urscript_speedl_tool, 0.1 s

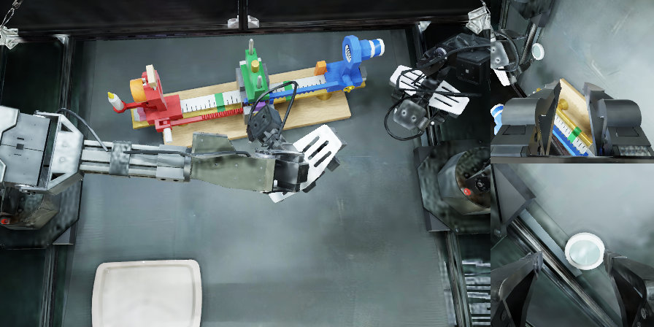R 376 830 348, 7 99 -15, -79 15 59, 64. L 144 693 192, 54 79 29, -63 61 -49, 24. Camera 885, 0 96 27, 100 0 0

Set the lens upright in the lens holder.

speedl(in_tool([-0.012, 0.003, 0.000, -0.25, 0.23, 0.64]), a=5) # right
rq_move(0) # right
speedl(in_tool([0.002, 0.005, -0.004, 0.00, 0.00, 0.00]), a=5) # left
rq_move(166) # left
